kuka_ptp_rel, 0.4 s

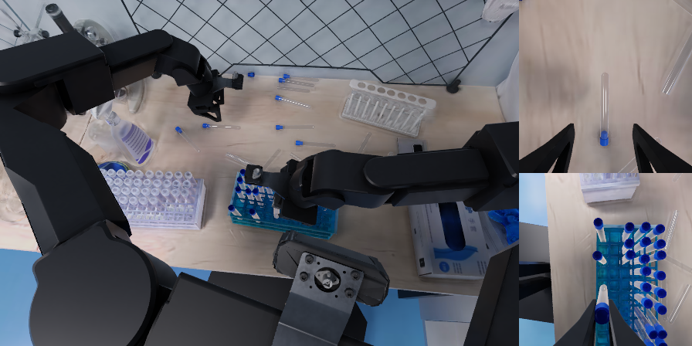R joints -87 14 95 -127 -83 -13 61, 345 84 176, -5 45 -89, 99 16 2, 11. L joints 89 -56 -108 77 70 -51 -44, 570 320 85, 7 -27 -96, -97 -26 0, 53. Torso joints 120. Base. Camera 160 35 722, 39 17 -91, 33 -94 -4

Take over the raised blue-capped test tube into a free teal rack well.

R: PTP_REL {A1 2.04, A2 -0.11, A3 2.73, A4 0.71, A5 3.23, A6 0.35, A7 -1.46}
R: GRIP(0.0)
L: PTP_REL {A1 -3.49, A2 1.32, A3 0.25, A4 -0.91, A5 -4.17, A6 1.78, A7 4.04}
L: GRIP(36.0)
